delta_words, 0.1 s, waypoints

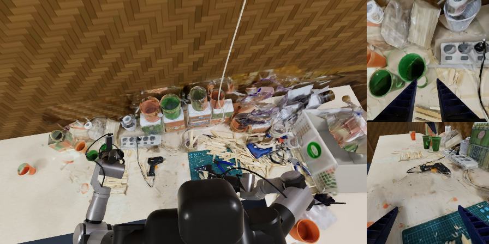R 45 1205 215, -94 26 20, 21 0 98, 103. L -409 1146 358, -26 77 59, 96 23 13, 35. Camera 1275, -1 91 42, 100 1 0

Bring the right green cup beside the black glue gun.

R up 1 near 1 tipaway 0 open 1 L left 8 down 20 away 12 cw 1 open 1
